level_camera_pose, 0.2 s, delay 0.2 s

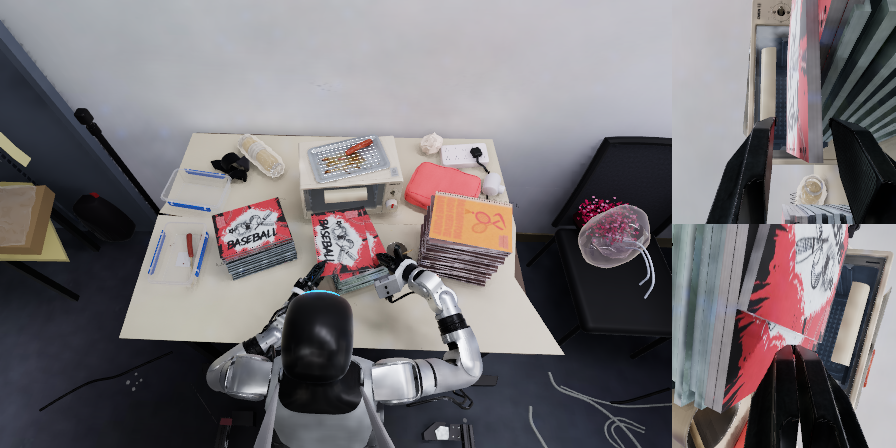R 101 898 438, -61 46 64, -31 -89 34, 0. L -49 922 419, 55 1 83, -1 100 -1, 31. Camera 1037, -1 86 52, 100 2 0
R525725360439546564469411534000 L488730355555501583499600499031

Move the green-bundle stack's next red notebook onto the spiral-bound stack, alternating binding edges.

R526724358436545563469411532040 L488731355555502583499600499000
